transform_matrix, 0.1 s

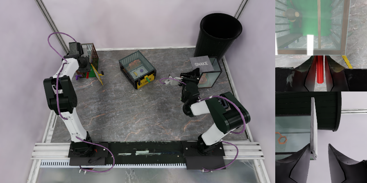R 384 -291 192, 98 -22 2, -3 -2 100, 32. L 477 356 111, 57 4 -82, 7 -100 0, 14. Camera -176 1 949, 50 4 -86, 0 -100 -4
right matrix: 0.215 -0.026 0.976 0.384 0.976 -0.018 -0.215 -0.291 0.023 0.999 0.022 0.192; gripper: 0.032
left matrix: 0.820 0.072 0.568 0.477 0.060 -0.997 0.040 0.356 0.570 0.001 -0.822 0.111; gripper: 0.014

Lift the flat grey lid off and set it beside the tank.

right matrix: 0.224 0.012 0.975 0.393 0.975 0.009 -0.224 -0.293 -0.011 1.000 -0.010 0.184
left matrix: 0.820 0.071 0.568 0.477 0.060 -0.997 0.039 0.356 0.569 0.002 -0.822 0.111; gripper: 0.000
